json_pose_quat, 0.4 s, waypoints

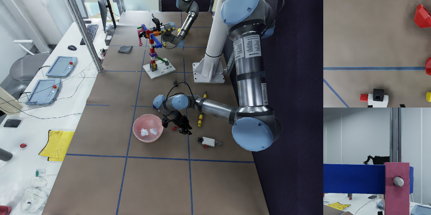R 596 -132 281, 87 49 1, 49 -87 1, 17. L 208 633 79, -64 21 -74, -14 -98 -15, 39. Camera 360 1117 1016, 3 -58 -82, -100 -4 -2
{"right": {"position": [0.596, -0.132, 0.281], "rotation": [0.176, -0.679, -0.180, -0.689], "gripper": 0.017}, "left": {"position": [0.208, 0.633, 0.079], "rotation": [0.097, -0.932, 0.039, 0.347], "gripper": 0.039}}

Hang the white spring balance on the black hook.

{"right": {"position": [0.596, -0.132, 0.282], "rotation": [0.177, -0.683, -0.183, -0.684], "gripper": 0.018}, "left": {"position": [0.194, 0.651, 0.073], "rotation": [0.075, -0.921, 0.085, 0.372], "gripper": 0.040}}
